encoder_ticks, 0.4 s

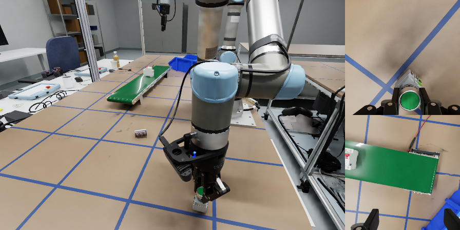R joints 95 -92 87 -92 -92 -2, 495 -203 371, 10 -2 -100, 13 -99 3, 88. L joints 2 -112 -107 -52 91 52, 110 942 66, 0 0 -100, 64 -77 1, 30. Camera 128 1239 458, 17 -85 -49, -98 -20 0
3132,1003,3043,1004,1002,2020,88,2072,775,832,1459,3080,2645,30

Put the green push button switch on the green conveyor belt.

3132,1003,3043,1004,1002,2020,88,2073,794,845,1429,3080,2645,0
